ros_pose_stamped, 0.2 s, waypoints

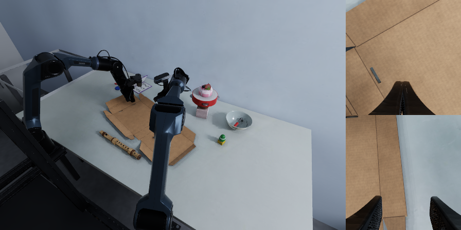R 496 -9 106, 24 52 -82, 92 -38 3, 46. L 436 167 69, 21 -14 -97, -71 -71 -5, 0. Camera -109 -429 657, 63 39 -67, 52 -85 0
right_pose: {position: {x: 0.4957, y: -0.0093, z: 0.1059}, orientation: {x: -0.790, y: -0.534, z: -0.257, w: 0.156}}
right_gripper: {position: 0.0460}
left_pose: {position: {x: 0.4365, y: 0.1666, z: 0.0692}, orientation: {x: 0.915, y: -0.383, z: 0.125, w: 0.025}}
left_gripper: {position: 0.0000}

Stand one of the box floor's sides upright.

right_pose: {position: {x: 0.4956, y: 0.0067, z: 0.0870}, orientation: {x: -0.775, y: -0.557, z: -0.248, w: 0.167}}
right_gripper: {position: 0.0456}
left_pose: {position: {x: 0.4362, y: 0.1665, z: 0.0691}, orientation: {x: 0.915, y: -0.383, z: 0.125, w: 0.025}}
